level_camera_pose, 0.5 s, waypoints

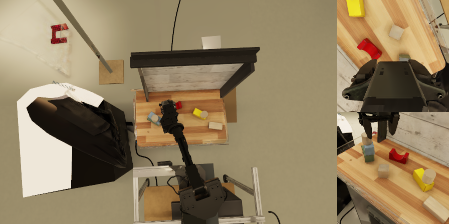R 0 790 112, 0 100 1, -48 0 -88, 51. Camera 910, 0 99 16, 100 0 0
R500698278500600501452500412051

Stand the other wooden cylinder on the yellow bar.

R486699277500600501455501411052
